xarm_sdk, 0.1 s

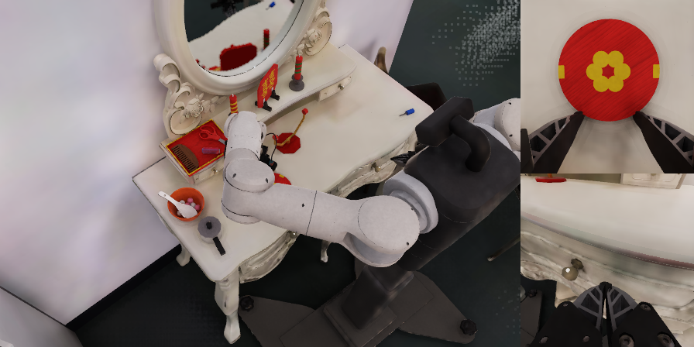R 229 -280 73, 79 29 -54, 34 -94 0, 0. L 438 172 154, -13 -5 -99, -34 94 -1, 65. Camera -124 614 1357, 41 -33 -85, -63 -77 0
right.set_servo_cartesian([228.7, -280.5, 73.4, -180.0, -57.5, 20.0])
right.set_gripper_position(0)
left.set_servo_cartesian([438.1, 172.0, 153.8, -179.5, -7.8, -160.4])
left.set_gripper_position(673)

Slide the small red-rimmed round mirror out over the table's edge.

right.set_servo_cartesian([228.7, -280.6, 73.4, -180.1, -57.6, 20.1])
left.set_servo_cartesian([423.2, 171.9, 152.7, -179.6, -8.0, -160.4])
left.set_gripper_position(682)
